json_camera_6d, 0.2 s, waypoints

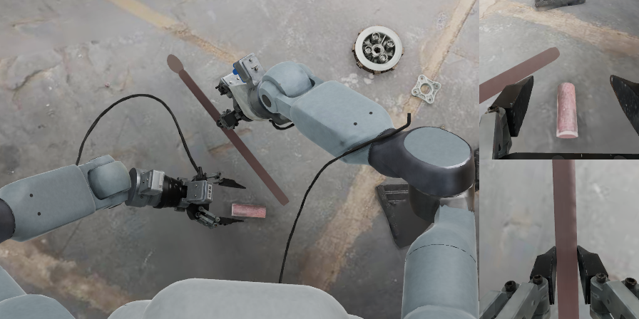R -38 -84 1439, -42 16 89, 74 -51 44, 20. L 3 94 1354, 88 17 44, -6 97 -25, 70. Camera 1442, 0 -20 -98
{"right": {"position": [-0.038, -0.084, 1.439], "rotation": [-0.528, -0.844, -0.094, 0.738, -0.511, 0.440], "gripper": 0.020}, "left": {"position": [0.003, 0.094, 1.354], "rotation": [0.469, -0.197, -0.861, -0.059, 0.966, -0.253], "gripper": 0.070}}

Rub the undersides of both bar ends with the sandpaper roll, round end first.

{"right": {"position": [-0.025, -0.084, 1.460], "rotation": [-0.561, -0.824, -0.083, 0.747, -0.546, 0.378], "gripper": 0.000}, "left": {"position": [0.000, 0.110, 1.385], "rotation": [0.503, -0.146, -0.852, -0.068, 0.976, -0.207], "gripper": 0.070}}
